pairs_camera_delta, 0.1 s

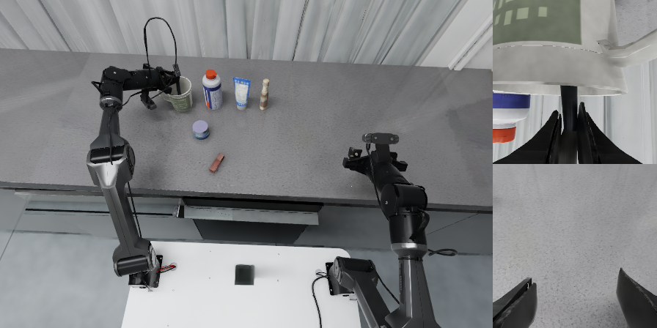R 314 -31 710, 6 -45 89, 100 6 -4, 59. L -244 -297 920, 66 -27 70, -64 -68 35, 11. Camera 795, 2 -48 -88

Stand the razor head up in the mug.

R: position x=-2 y=-2 z=+21 rotation rx=-3.4 ry=-1.7 rz=+0.4 grip=+1 | L: position x=+1 y=+4 z=+1 rotation rx=-0.2 ry=+1.0 rz=+0.7 grip=-11
